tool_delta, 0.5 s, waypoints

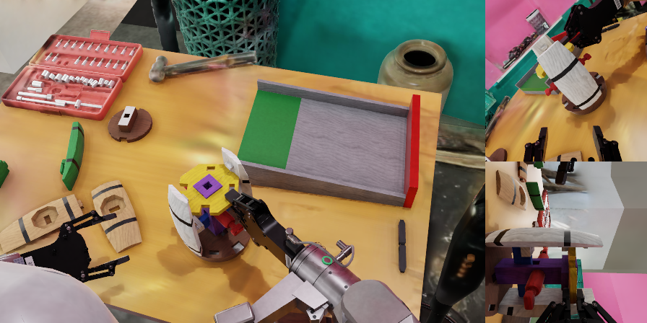R -60 592 400, -66 3 75, -2 -100 2, 8. L -242 628 362, 85 24 47, 27 56 -78, 59. Camera 725, -6 78 62, 100 8 0

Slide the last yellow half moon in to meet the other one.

R500500501500500500515 L500500500500500500501
